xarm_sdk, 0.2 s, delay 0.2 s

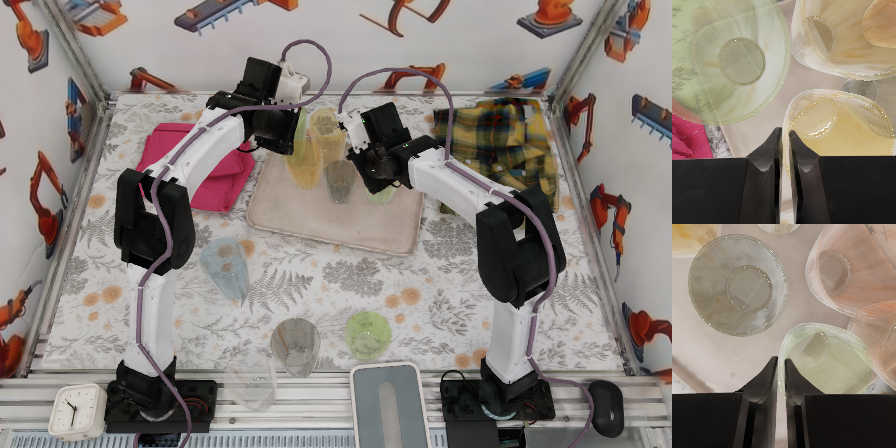R 427 -83 98, 52 30 -80, 59 -80 8, 4. L 497 86 122, 49 -37 -79, -48 -87 10, 5. Camera -166 -4 960, 49 -1 -87, 0 -100 1
right.set_servo_cartesian([427.0, -82.5, 98.4, 174.4, -36.4, 39.5])
right.set_gripper_position(38)
left.set_servo_cartesian([497.4, 85.9, 121.8, 172.6, -37.3, -24.3])
left.set_gripper_position(43)

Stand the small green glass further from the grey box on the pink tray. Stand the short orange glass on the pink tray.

right.set_servo_cartesian([423.0, -82.8, 83.7, 174.1, -35.3, 39.2])
right.set_gripper_position(0)
left.set_servo_cartesian([501.0, 96.0, 93.9, 172.7, -35.3, -22.9])
left.set_gripper_position(0)
